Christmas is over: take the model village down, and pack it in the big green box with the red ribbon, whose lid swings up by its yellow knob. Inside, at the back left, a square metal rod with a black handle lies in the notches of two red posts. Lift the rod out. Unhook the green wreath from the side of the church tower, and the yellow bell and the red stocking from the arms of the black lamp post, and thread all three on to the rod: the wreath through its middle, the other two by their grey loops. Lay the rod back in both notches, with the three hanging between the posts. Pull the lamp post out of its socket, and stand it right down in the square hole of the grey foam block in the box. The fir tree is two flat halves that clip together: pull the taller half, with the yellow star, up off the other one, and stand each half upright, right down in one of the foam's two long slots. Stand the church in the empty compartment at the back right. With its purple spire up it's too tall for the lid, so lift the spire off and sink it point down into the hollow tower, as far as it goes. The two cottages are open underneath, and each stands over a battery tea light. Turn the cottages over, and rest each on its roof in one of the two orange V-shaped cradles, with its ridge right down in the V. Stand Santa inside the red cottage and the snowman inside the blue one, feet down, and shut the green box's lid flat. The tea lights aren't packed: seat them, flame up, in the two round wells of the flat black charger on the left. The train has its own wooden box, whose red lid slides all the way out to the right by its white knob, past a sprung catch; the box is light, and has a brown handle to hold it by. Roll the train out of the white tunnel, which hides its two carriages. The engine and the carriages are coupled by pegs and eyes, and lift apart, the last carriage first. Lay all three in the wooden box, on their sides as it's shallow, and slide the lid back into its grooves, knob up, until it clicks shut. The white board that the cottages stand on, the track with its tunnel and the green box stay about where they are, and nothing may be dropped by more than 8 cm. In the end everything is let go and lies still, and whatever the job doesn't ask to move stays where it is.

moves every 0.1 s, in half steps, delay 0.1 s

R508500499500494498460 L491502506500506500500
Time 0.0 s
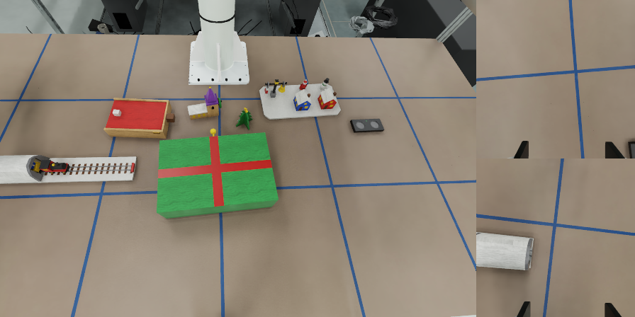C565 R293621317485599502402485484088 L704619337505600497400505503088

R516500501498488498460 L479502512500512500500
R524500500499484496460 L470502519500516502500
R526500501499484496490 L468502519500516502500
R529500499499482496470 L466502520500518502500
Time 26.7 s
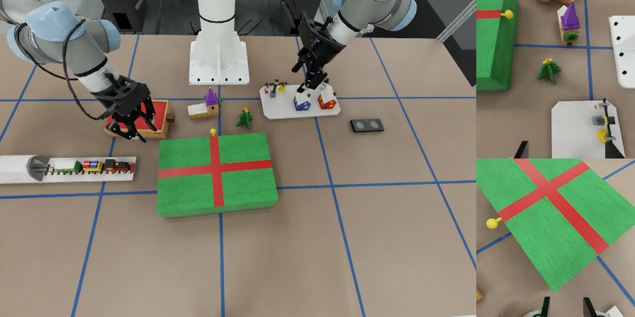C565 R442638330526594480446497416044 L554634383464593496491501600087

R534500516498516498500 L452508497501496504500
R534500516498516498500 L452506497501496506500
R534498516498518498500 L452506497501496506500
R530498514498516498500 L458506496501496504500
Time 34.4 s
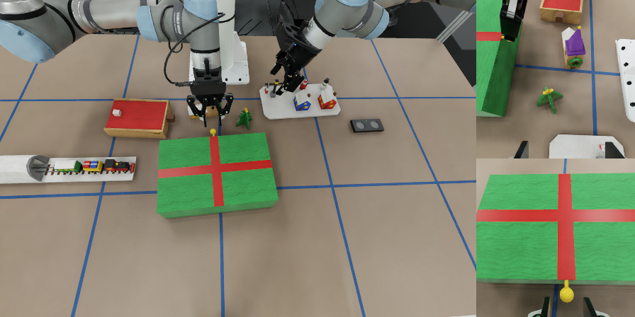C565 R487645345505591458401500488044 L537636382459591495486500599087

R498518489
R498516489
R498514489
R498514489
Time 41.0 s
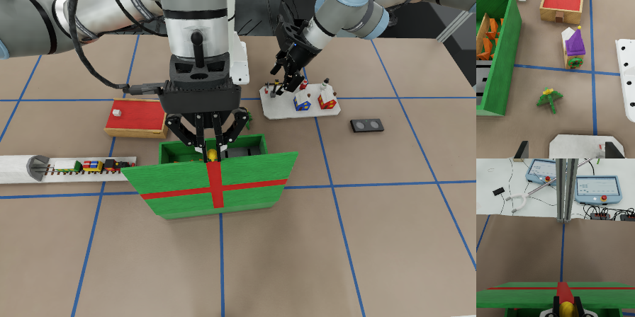C565 R494590289505590457401500489021 L537636382459591495486500599087

R503492460
R505494460
R506496456
R506496454
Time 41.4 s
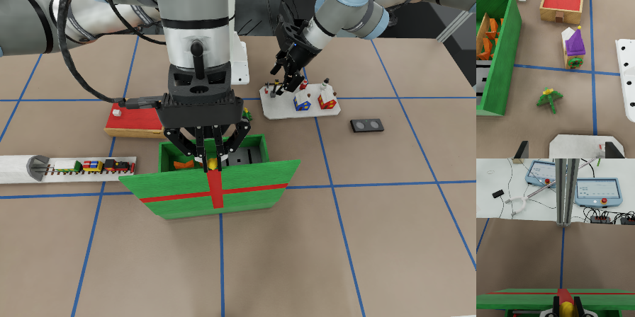C565 R494589284505590457401500489021 L537636382459591495486500599087

R505498452
R505498452
R505498452
R505498464
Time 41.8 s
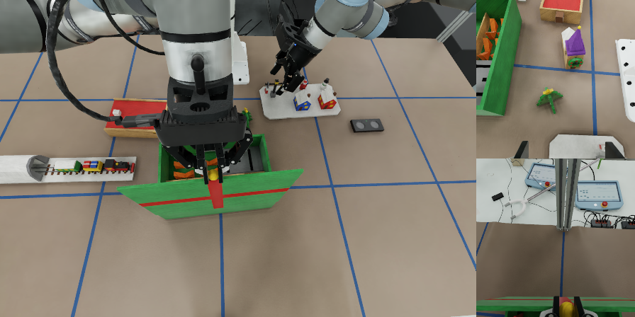C565 R495589278505590457401500489021 L537636382459591495486500599087

R504500466
R504502468
R504502468
R504504468
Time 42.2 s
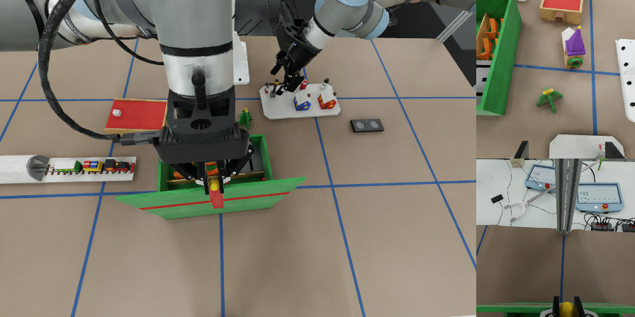C565 R495589274505590457401500489021 L537636382459591495486500599087

R503504472
R503504474
R502504476
R501504482
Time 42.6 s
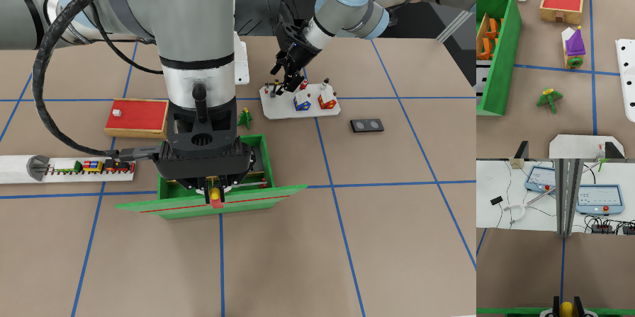C565 R496589271505590457401500489021 L537636382459591495486500599087

R501504484
R501504486
R501506486
R501506486
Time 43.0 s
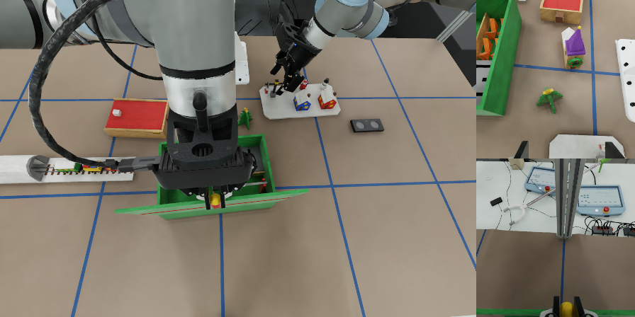C565 R496590268505590457401500489021 L537636382459591495486500599087

R500506488
R500506488
R500506490
R499506492
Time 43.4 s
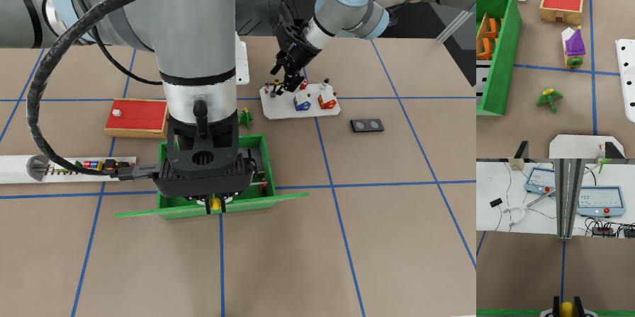C565 R496590267505590457401500489021 L537636382459591495486500599087

R499506492
R499506494
R499506494
R499506494
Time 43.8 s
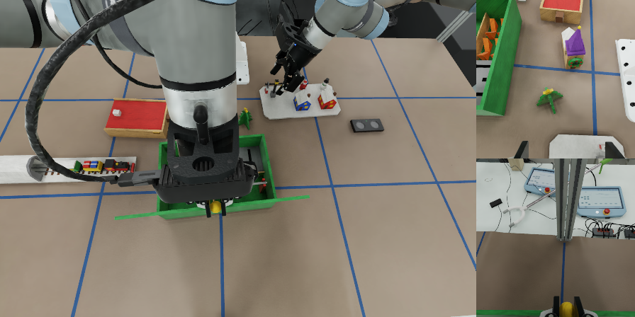C565 R496590266505590457401500489021 L537636382459591495486500599087

R499506494
R499506494
R499506494
R499506494
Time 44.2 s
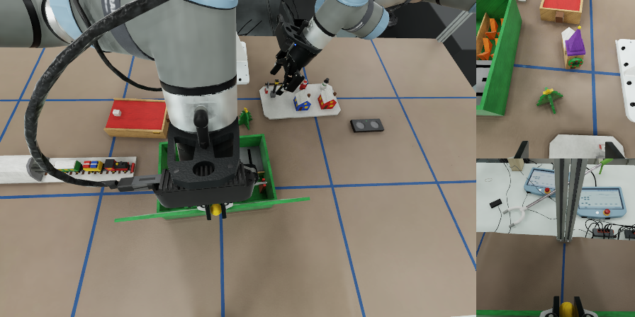C565 R497590265505590457401500489021 L537636382459591495486500599087

R499506494
R499506496
R498506498
R498506500
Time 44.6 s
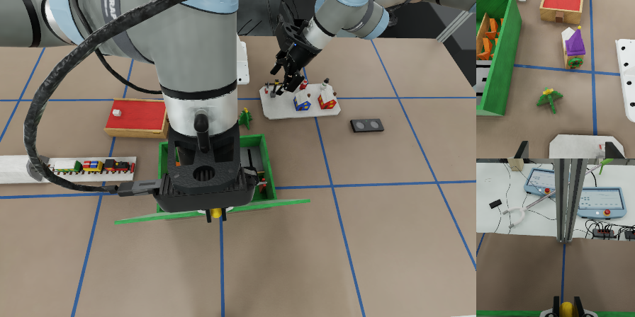C565 R497591264505590457401500489021 L537636382459591495486500599087

R498504502502500502523
R500504502502500502523
R500504502502500502523
R500504502502500500523
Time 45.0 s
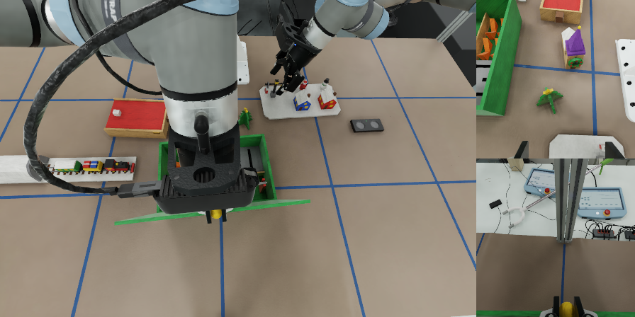C565 R496591263505590457401500489028 L537636382459591495486500599087

R502502502502498500516
hold
hold
hold
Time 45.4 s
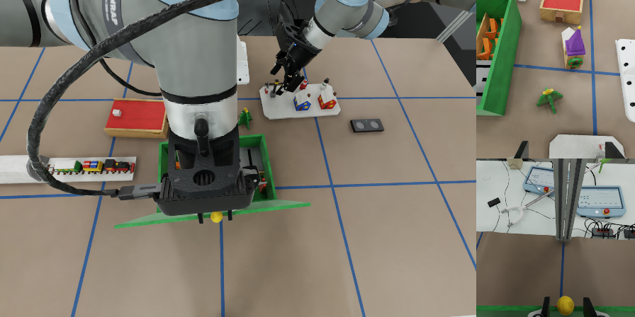C565 R496592264505591458401500488044 L537636382459591495486500599087

hold
hold
hold
hold
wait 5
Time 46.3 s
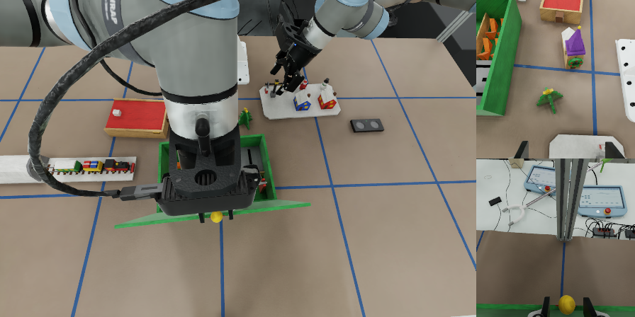C565 R496591264505591458401500488044 L537636382459591495486500599087

R498474512
R497450526500498500500
R491438537498484500486
R485436546498468498486
R478454545498454498486
R470474541500444498490
